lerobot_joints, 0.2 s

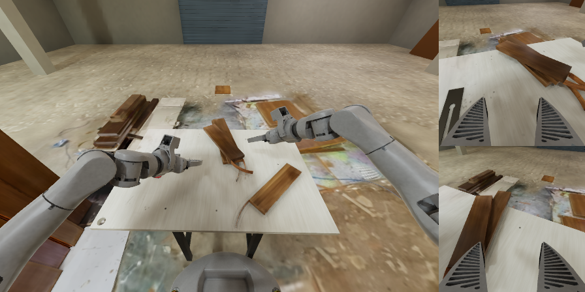R joints -24 -45 -22 -109 60 -63 -9, 670 -166 138, 67 33 -67, 44 -90 0, 110. L joints 52 49 9 -130 -70 57 28, 555 164 102, 70 -27 -66, -35 -94 1, 103. Base. Camera 55 24 629, 75 1 -67, 0 -100 -1
{"right_j1.pos": -24.2, "right_j2.pos": -45.4, "right_j3.pos": -21.8, "right_j4.pos": -108.8, "right_j5.pos": 60.5, "right_j6.pos": -62.9, "right_j7.pos": -9.0, "right_grip.pos": 92, "left_j1.pos": 52.0, "left_j2.pos": 48.5, "left_j3.pos": 8.6, "left_j4.pos": -130.4, "left_j5.pos": -70.3, "left_j6.pos": 56.9, "left_j7.pos": 28.1, "left_grip.pos": 86, "forward.pos": 0.0, "left.pos": 0.0, "turn_left.pos": 0.0}

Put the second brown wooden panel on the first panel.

{"right_j1.pos": -18.6, "right_j2.pos": -37.8, "right_j3.pos": -28.3, "right_j4.pos": -103.1, "right_j5.pos": 57.6, "right_j6.pos": -63.6, "right_j7.pos": -11.3, "right_grip.pos": 93, "left_j1.pos": 54.3, "left_j2.pos": 50.6, "left_j3.pos": 4.9, "left_j4.pos": -126.6, "left_j5.pos": -70.3, "left_j6.pos": 55.3, "left_j7.pos": 25.9, "left_grip.pos": 88, "forward.pos": 0.0, "left.pos": 0.0, "turn_left.pos": 0.0}
